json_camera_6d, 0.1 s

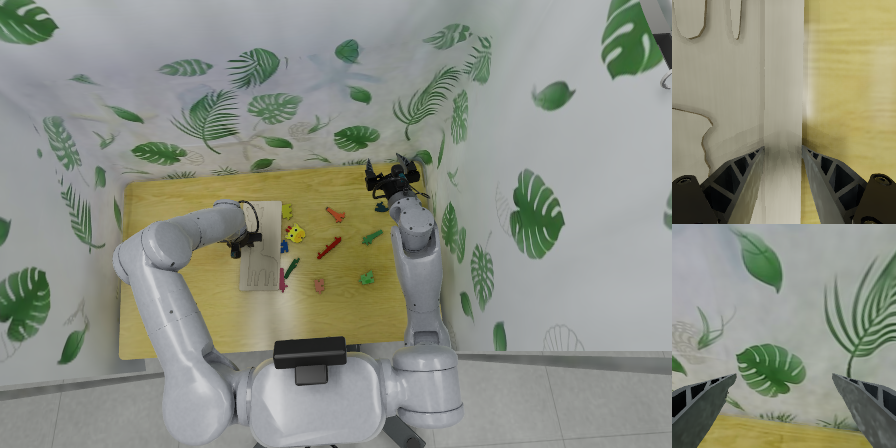R 132 -180 992, -20 -79 58, 98 -19 8, 78. L -310 70 1225, -1 34 94, -100 3 -3, 30. Camera 1191, -1 -33 -94
{"right": {"position": [0.132, -0.180, 0.992], "rotation": [-0.044, -0.586, -0.809, 0.978, -0.190, 0.084], "gripper": 0.078}, "left": {"position": [-0.310, 0.070, 1.225], "rotation": [0.037, 0.939, -0.343, -0.999, 0.030, -0.026], "gripper": 0.030}}

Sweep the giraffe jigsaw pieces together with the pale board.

{"right": {"position": [0.132, -0.180, 0.992], "rotation": [-0.044, -0.586, -0.809, 0.978, -0.190, 0.084], "gripper": 0.078}, "left": {"position": [-0.279, 0.062, 1.227], "rotation": [-0.004, 0.939, -0.343, -1.000, -0.009, -0.012], "gripper": 0.000}}
